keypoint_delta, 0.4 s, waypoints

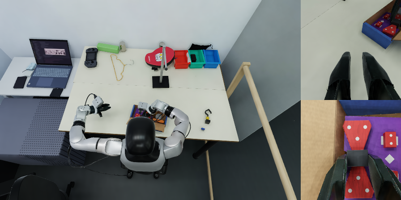R -42 1029 460, -56 83 -6, 17 19 97, 26. L -261 943 489, 72 50 47, 55 -2 -83, 14. Camera 1072, 1 87 49, 100 -1 0

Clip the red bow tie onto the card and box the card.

R500502500497498486502503515 L500499500502502498496501505
